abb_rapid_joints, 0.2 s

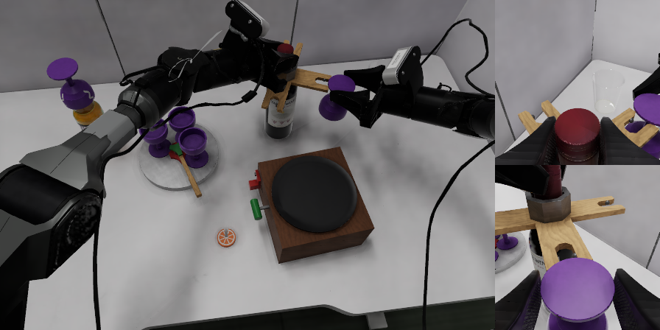R joints -13 115 -64 -85 -58 48, 468 -223 180, 59 76 -28, 78 -62 -1, 49. L joints -32 133 -115 -77 28 87, 514 -117 224, 46 -82 -34, -87 -50 2, 30. Camera 17 1 694, 51 -5 -86, -10 -99 0
T_ROB_R: MoveAbsJ [-12.9,114.9,-64.2,-85.1,-58.3,48.2], vmax, fine, tool0;
T_ROB_R: g_MoveTo 49.4;
T_ROB_L: MoveAbsJ [-32.1,133.2,-115.4,-76.9,28.2,87.1], vmax, fine, tool0;
T_ROB_L: g_MoveTo 30.2;

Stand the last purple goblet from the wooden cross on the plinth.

T_ROB_R: MoveAbsJ [-13.2,114.4,-64.0,-86.3,-58.7,47.9], vmax, fine, tool0;
T_ROB_R: g_MoveTo 38.9;
T_ROB_L: MoveAbsJ [-32.6,133.0,-115.0,-76.8,27.2,87.9], vmax, fine, tool0;
T_ROB_L: g_MoveTo 21.8;
